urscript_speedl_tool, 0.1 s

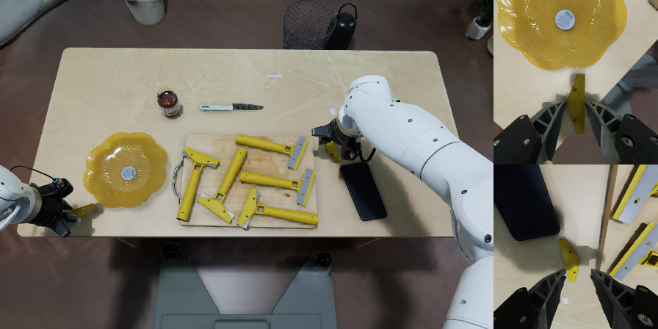R 243 803 399, -5 99 15, -100 -4 -4, 38. L -409 803 193, 13 98 12, 68 0 -73, 29. Camera 851, 2 93 38, 100 -2 0

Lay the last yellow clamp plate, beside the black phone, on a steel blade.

speedl(in_tool([-0.010, -0.025, 0.021, 0.10, -0.13, -0.26]), a=5) # right
rq_move(129) # right
speedl(in_tool([0.000, 0.000, 0.000, 0.00, 0.00, 0.00]), a=5) # left
rq_move(173) # left
